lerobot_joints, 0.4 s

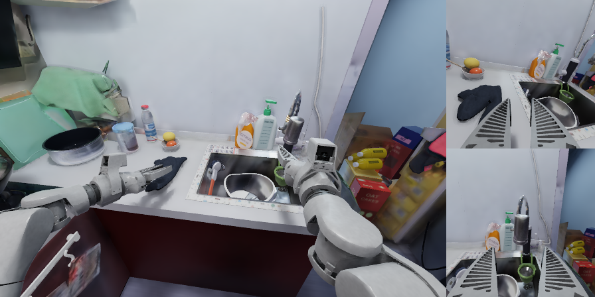R joints -74 4 -28 -165 -18 -62 -21, 503 -201 254, 97 -19 -18, -20 -98 0, 94. L joints 62 20 -26 -125 -28 53 -37, 578 248 120, 81 -50 -30, -43 -86 26, 40. Base. Camera 44 28 554, 84 0 -54, 0 -100 1
{"right_j1.pos": -74.3, "right_j2.pos": 4.3, "right_j3.pos": -28.2, "right_j4.pos": -164.8, "right_j5.pos": -18.4, "right_j6.pos": -61.7, "right_j7.pos": -21.3, "right_grip.pos": 79, "left_j1.pos": 61.7, "left_j2.pos": 20.1, "left_j3.pos": -25.7, "left_j4.pos": -124.6, "left_j5.pos": -28.5, "left_j6.pos": 52.8, "left_j7.pos": -37.3, "left_grip.pos": 33, "forward.pos": 0.0, "left.pos": 0.0, "turn_left.pos": 0.0}

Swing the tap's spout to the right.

{"right_j1.pos": -74.3, "right_j2.pos": 4.3, "right_j3.pos": -28.2, "right_j4.pos": -164.8, "right_j5.pos": -18.4, "right_j6.pos": -61.7, "right_j7.pos": -21.3, "right_grip.pos": 79, "left_j1.pos": 61.7, "left_j2.pos": 20.1, "left_j3.pos": -25.7, "left_j4.pos": -124.6, "left_j5.pos": -28.5, "left_j6.pos": 52.7, "left_j7.pos": -37.3, "left_grip.pos": 33, "forward.pos": 16.6, "left.pos": -11.4, "turn_left.pos": 0.4}
